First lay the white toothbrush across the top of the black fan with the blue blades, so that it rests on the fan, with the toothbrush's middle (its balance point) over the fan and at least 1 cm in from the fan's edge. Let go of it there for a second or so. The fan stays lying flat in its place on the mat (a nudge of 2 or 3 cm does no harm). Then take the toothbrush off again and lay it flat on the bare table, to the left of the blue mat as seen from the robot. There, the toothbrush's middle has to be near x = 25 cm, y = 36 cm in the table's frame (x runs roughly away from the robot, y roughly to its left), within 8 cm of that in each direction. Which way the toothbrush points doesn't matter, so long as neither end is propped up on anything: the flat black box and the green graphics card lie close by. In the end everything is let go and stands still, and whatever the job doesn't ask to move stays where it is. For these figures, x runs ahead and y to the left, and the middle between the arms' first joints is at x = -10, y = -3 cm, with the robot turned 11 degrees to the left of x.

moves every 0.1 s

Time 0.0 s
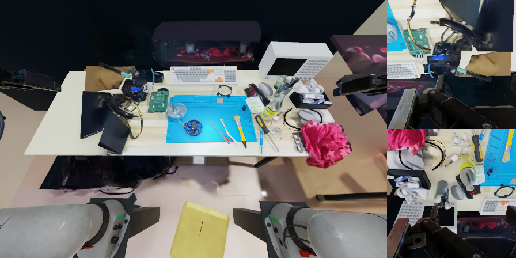C564 R607580316500589546400500500088e592536168 L393576321501587550400499503088e407537171

R491511501498497499500
R482521501496494499500
R473532502494491498500
R466537505493489498500
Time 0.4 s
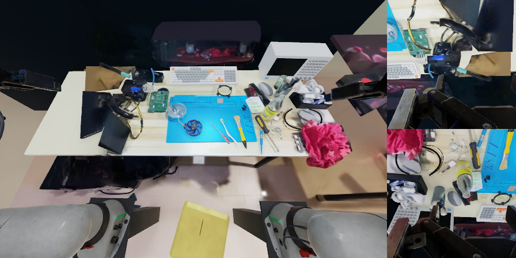C564 R604586315500591542400501496088e593535168 L393576321501587550400499503088e407537171

R468532507494489498500
R468532508494489499500
R467533508494489499500
R465535508493488499500
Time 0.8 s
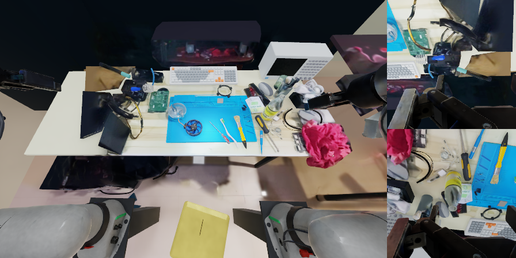C564 R596596316498593536401503486088e596531172 L393576321501587550400499503088e407537171

R472526507495491500500
R470527507495491500500
R469529507495490500500
R464534506494489500500
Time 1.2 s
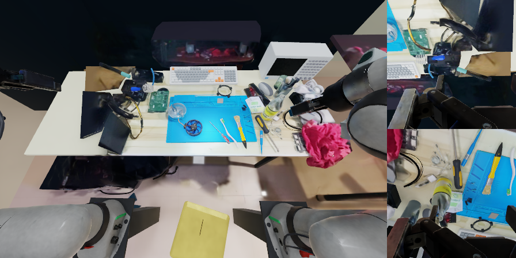C564 R589605317497595530403504477088e599526179 L393576321501587550400499503088e407537171

R470527506495491500500
R469529506494491500500
R467530506494490501500
R463534506493489501500
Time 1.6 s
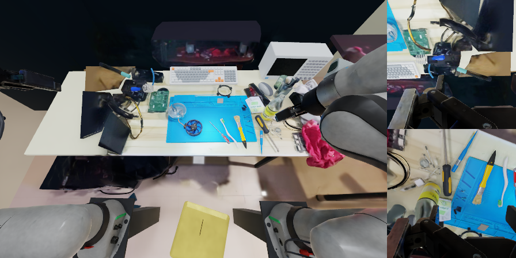C564 R581614317497597524405505469088e600521187 L393576321501587550400499503088e407537171

R469527506494491501500
R469530506494491500500
R468531507494490500500
R465531508493490500500
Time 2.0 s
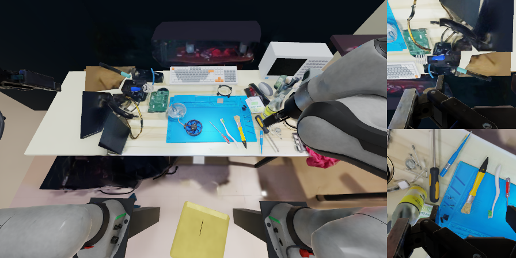C564 R574623317496598519408504460088e600515197 L393576321501587550400499503088e407537171

R469525508494492501500
R471523508494492501500
R474519509495493501500
R476517509496494501500
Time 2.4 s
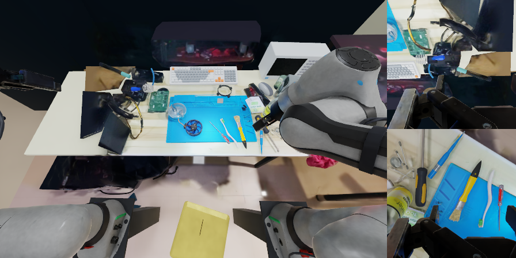C564 R568631317496599513411503454088e599512207 L393576321501587550400499503088e407537171

R477514508496495501500
R479512507497495501500
R481509507497496501500
R483508507498496502500
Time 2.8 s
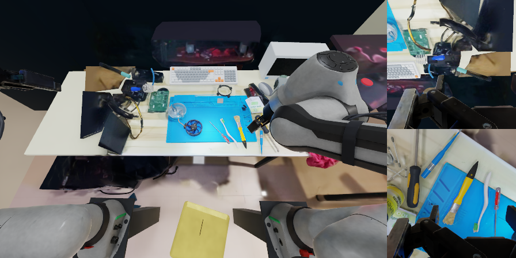C564 R565635318497599510413502450088e597510214 L393576321501587550400499503088e407537171

R483507507498497502500
R484507506498497502500
R484507506498497502500
R485505506498497502500
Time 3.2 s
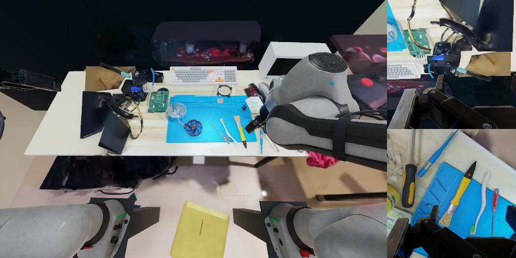C564 R563637318497600508415502448088e596510217 L393576321501587550400499503088e407537171

R487503506
R489501505
R489499505
R490499504
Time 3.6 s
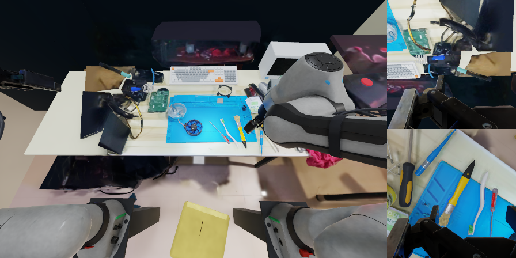C564 R562637319496600507415501447088e595509219 L393576321501587550400499503088e407537171

R491499504
R494500503
R497501502
hold
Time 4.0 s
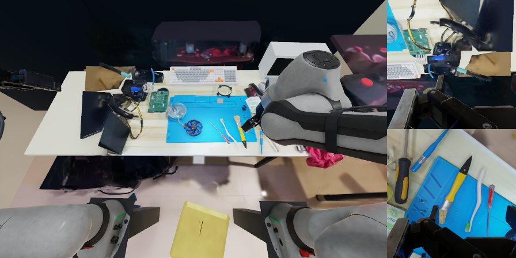C564 R560637320495600507416499446088e595509221 L393576321501587550400499503088e407537171

hold
hold
hold
hold
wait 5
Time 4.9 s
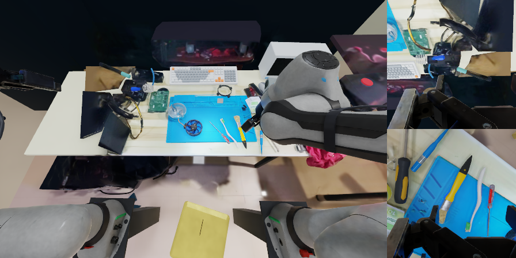C564 R560637320495600507416499446088e595509221 L393576321501587550400499503088e407537171

R495512495499501499460
R490525491498501498460
R488529489498501498460
R485538486497501497461
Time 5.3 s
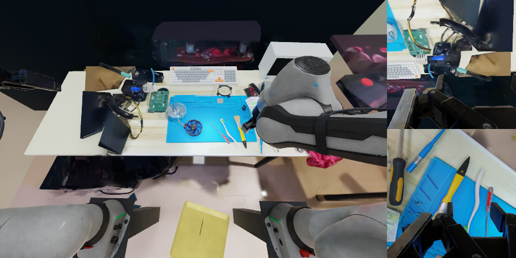C564 R558642318496600506416500445049e593509224 L393576321501587550400499503088e407537171

R483543485496502497477
R483543485496502497486
R484546486496502498500
R487546488496502498500
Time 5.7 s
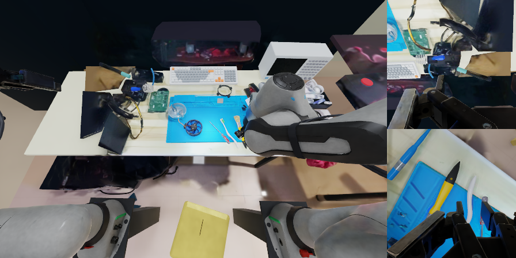C564 R553653315498600503416500445030e588509234 L393576321501587550400499503088e407537171

R490541489497502498500
R493537492497502498500
R495531495498502498500
R496525497
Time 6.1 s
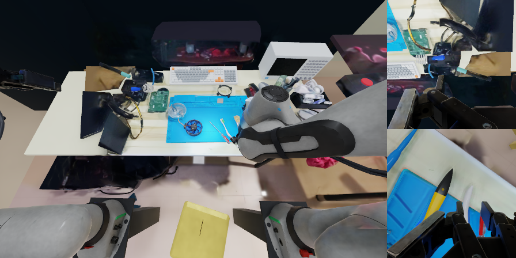C564 R551663312499600500416499446030e584511244 L393576321501587550400499503088e407537171

R497521499
R497514500
R498512501
R498511501
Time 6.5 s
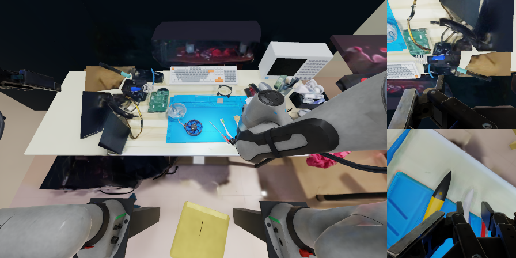C564 R551667312499600499416498447030e582512249 L393576321501587550400499503088e407537171

R498511501
R499513500
R499513500
R499512500
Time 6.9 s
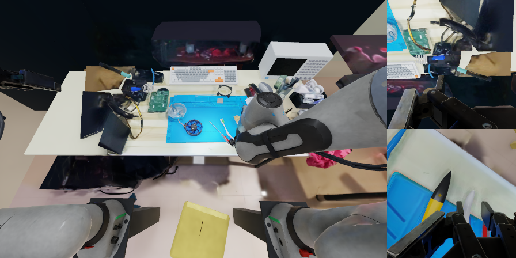C564 R551670312499600500415499447030e581513252 L393576321501587550400499503088e407537171

R499509500
R499506500
R500504500
R500503500
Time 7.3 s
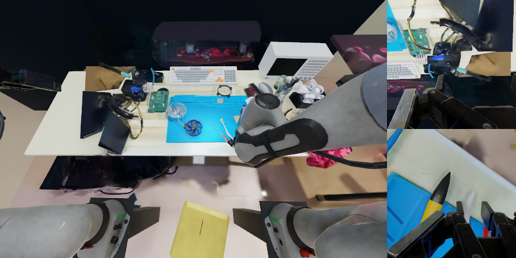C564 R550671312499600499415499447030e581513253 L393576321501587550400499503088e407537171

R500503500
R500502500
hold
hold
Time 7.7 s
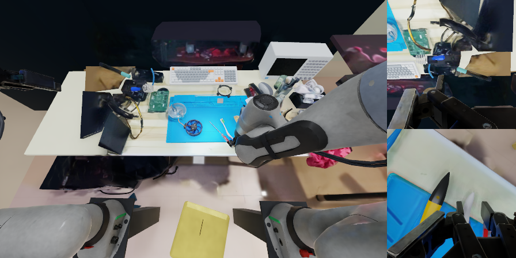C564 R550672312500600500415500447030e580514254 L393576321501587550400499503088e407537171

hold
hold
hold
hold
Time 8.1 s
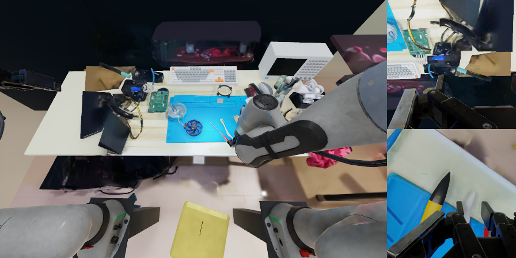C564 R550672312500600500415500447030e580514254 L393576321501587550400499503088e407537171

R500500500500500500470
R501499500500500500470
R501500500500500500472
R501500500500500500488
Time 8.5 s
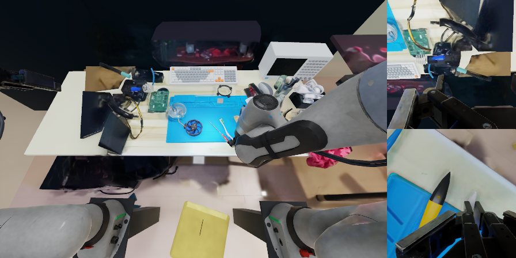C564 R550672312500600500415500447010e580514254 L393576321501587550400499503088e407537171

R500500500500500500491
R500500500500500500491
R500500500500500500491
hold
R500487500
R500474500
R494458500
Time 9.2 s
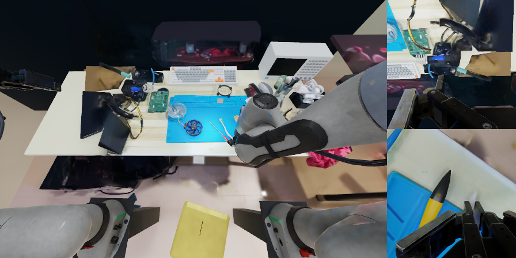C564 R550670313500600500415500447010e581513253 L393576321501587550400499503088e407537171

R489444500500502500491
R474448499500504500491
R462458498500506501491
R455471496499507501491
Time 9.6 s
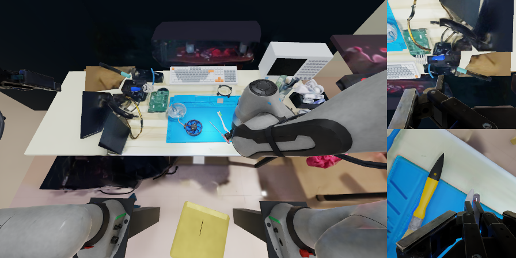C564 R544658316502600501414502449004e583511244 L393576321501587550400499503088e407537171

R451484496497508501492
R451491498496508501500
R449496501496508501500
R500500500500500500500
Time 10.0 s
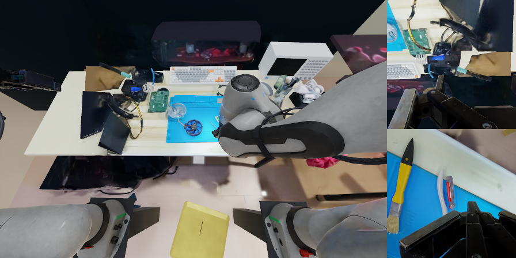C564 R531654316501600501411502455000e581511244 L393576321501587550400499503088e407537171

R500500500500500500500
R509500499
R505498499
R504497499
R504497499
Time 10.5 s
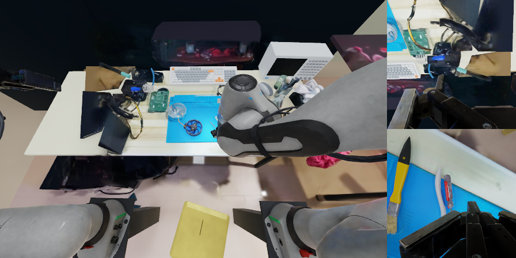C564 R531655316501600501411502455000e580511245 L393576321501587550400499503088e407537171

R505502513500500500522
R506507527500502501522
R505507527500502501520
R504512536499502501506
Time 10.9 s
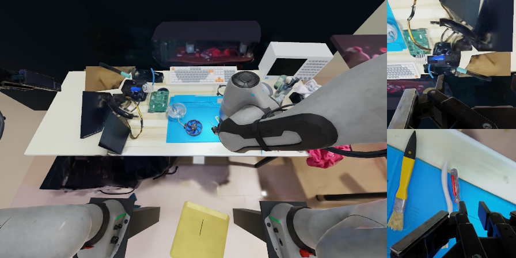C564 R533655321501600502409502458022e580512248 L393576321501587550400499503088e407537171

R502517541498502500500
R500517539498502500500
R499520541498502500500
R499520538498502501500
